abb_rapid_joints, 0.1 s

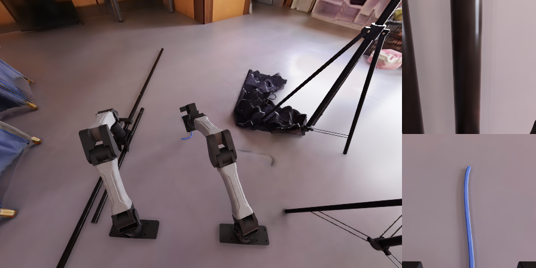R joints 26 146 125 -26 -1 -1, 560 39 21, 60 31 -74, 45 -89 -1, 28. L joints 24 135 112 -64 2 24, 390 411 19, 7 -1 -100, -1 -100 1, 41. Camera -130 -66 800, 65 4 -76, 5 -100 -1
T_ROB_R: MoveAbsJ [25.6,145.9,124.5,-25.9,-1.2,-0.9], vmax, fine, tool0;
T_ROB_R: g_MoveTo 27.8;
T_ROB_L: MoveAbsJ [23.6,134.6,112.3,-64.0,2.3,23.7], vmax, fine, tool0;
T_ROB_L: g_MoveTo 41.3;

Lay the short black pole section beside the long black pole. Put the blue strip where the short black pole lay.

T_ROB_R: MoveAbsJ [25.7,145.2,125.5,-27.9,-0.8,-1.1], vmax, fine, tool0;
T_ROB_R: g_MoveTo 28.2;
T_ROB_L: MoveAbsJ [23.8,133.7,113.2,-64.6,2.5,23.9], vmax, fine, tool0;
T_ROB_L: g_MoveTo 41.9;
